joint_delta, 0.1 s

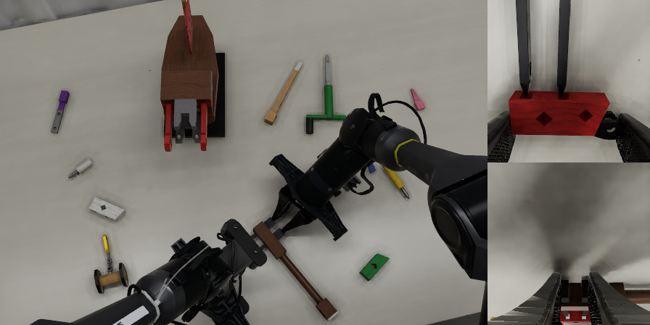R joints 17 124 -66 46 59 44, 274 -78 17, -32 55 -77, -86 -51 0, 19. L joints -54 107 -53 -2 40 6, 176 53 21, 0 -1 -100, -85 -52 1, 75. Camera 76 18 904, 33 -4 -94, -13 -99 0

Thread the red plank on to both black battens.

R500500500500500500499 L499508486503509500489
